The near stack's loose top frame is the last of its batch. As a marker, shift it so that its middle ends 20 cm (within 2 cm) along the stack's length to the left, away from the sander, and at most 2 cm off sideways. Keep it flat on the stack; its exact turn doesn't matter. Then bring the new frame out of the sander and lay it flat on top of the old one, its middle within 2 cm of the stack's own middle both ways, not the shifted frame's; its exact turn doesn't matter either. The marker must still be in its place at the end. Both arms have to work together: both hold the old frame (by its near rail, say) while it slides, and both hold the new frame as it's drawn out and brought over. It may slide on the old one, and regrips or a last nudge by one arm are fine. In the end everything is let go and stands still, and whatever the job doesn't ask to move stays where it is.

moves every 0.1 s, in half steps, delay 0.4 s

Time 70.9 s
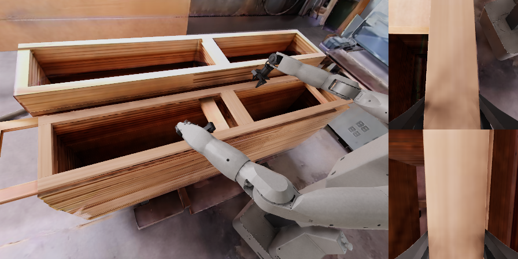C554 R656717508476596490462500592051e752655443 L559715379557579523538500407052e597643289 E500540

R501514499 L501514501
R503512497 L503512500
R503512494 L503510500
R503510497 L501508499
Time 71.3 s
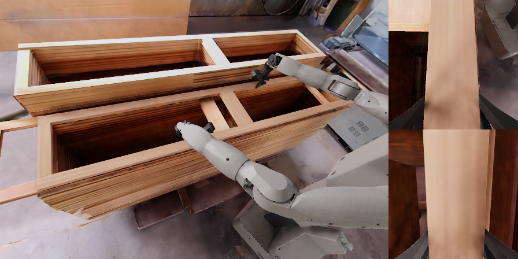C554 R656718508475596490462500592051e751655442 L558717379557579523538500407052e598644290 E500540

R501510496 L501508499
R501510496 L501508499
R501510496 L500508497
R501510496 L501508499
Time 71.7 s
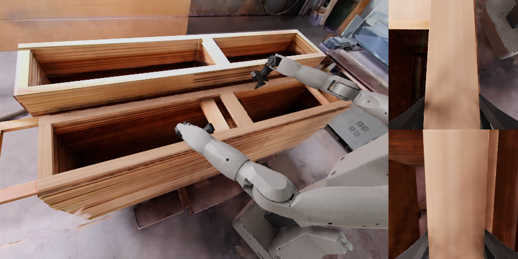C554 R656720508475596490462500592051e751656442 L558718379557579523538500407052e598644290 E500540

R501510496 L501508499
R501508496 L501508499
R503508497 L501506499
R503508497500498497524 L500506500501498501524
R503508497500500497524 L500506500501498501524
R504508496500500497519 L501506499500500500519
R511520488496498496500 L503508497
R511518491 L504508498
R511518491 L503506500
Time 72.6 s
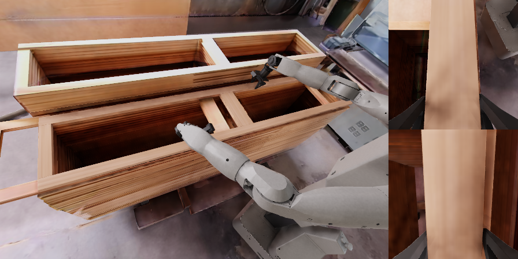C554 R655718509474596491462498593063e751656442 L558718379557579524538501407063e598644290 E500540

R505510494 L501504499
R503488497 L501484501
R501466501 L500466500
R504442501 L500442497
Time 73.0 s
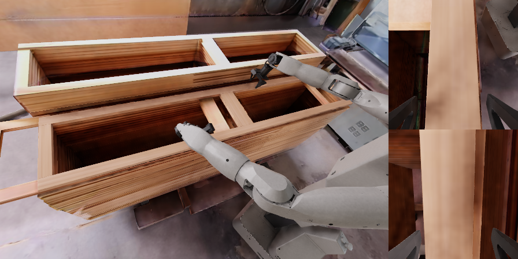C554 R654716508473596492462497592073e751655443 L558717379557579524537502407074e598644289 E500540

R506426500 L495422493
R509420490 L497420476
R516426477 L504428463
R520450472 L505452456
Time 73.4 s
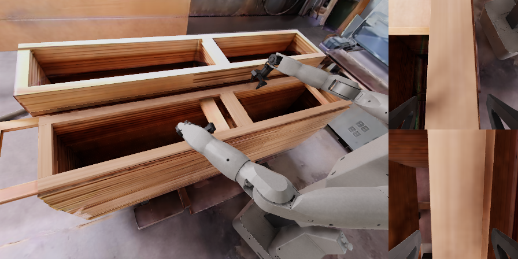C554 R656716507475596490462500592073e753655443 L560715379557579523537501407074e597643288 E500540

R517468478 L504470460
R512490487 L503488476
R507500495 L501496490
hold
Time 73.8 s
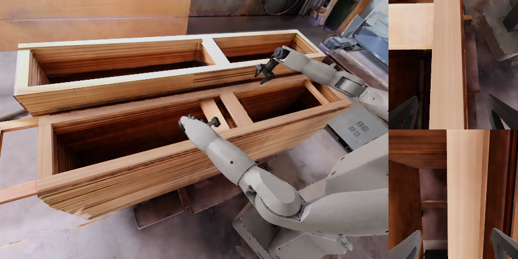C554 R656701503474596491461498592073e759651446 L561700376557579524537502407074e595637279 E500540

hold
hold
hold
hold
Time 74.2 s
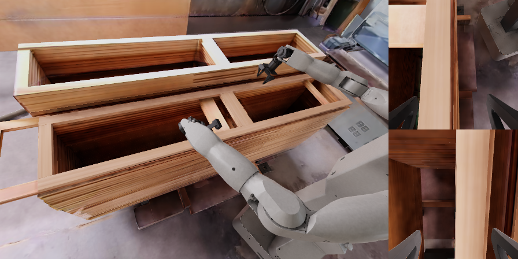C554 R658698500474596491461498592073e763650447 L560698371556579525538502407074e594635273 E500540

hold
hold
hold
hold
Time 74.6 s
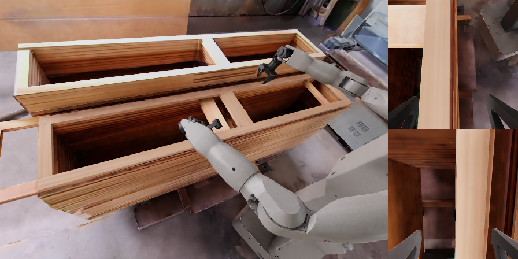C554 R658698500474596491461498592073e763650447 L561698371556579525538502407074e594635273 E500540

hold
hold
hold
hold
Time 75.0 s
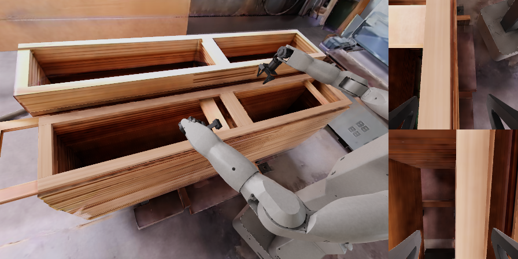C554 R658698500474596491461498592073e763650447 L561698371557579525538502407074e594635273 E500540

hold
hold
hold
hold
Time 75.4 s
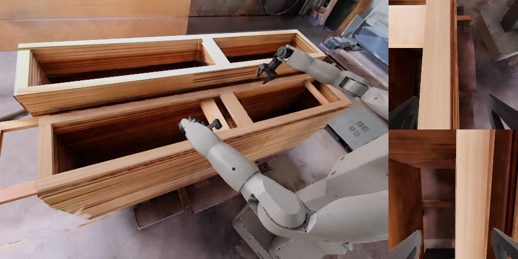C554 R658698500474596491461498592073e763650447 L561698371557579525538502407074e594635273 E500540

done
